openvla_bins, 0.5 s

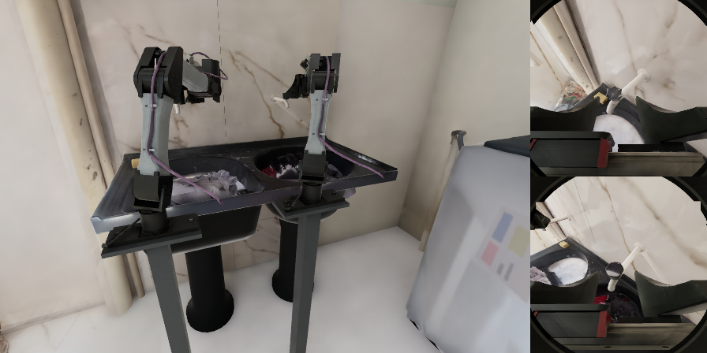R 113 -390 1131, -87 -16 47, 49 -32 81, 73. L -349 -317 980, -88 -15 45, 47 -32 82, 74. Camera 384, 0 -92 -40

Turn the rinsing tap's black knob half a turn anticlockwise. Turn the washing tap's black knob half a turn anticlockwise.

167 125 105 126 130 129 216 167 125 106 127 134 131 218
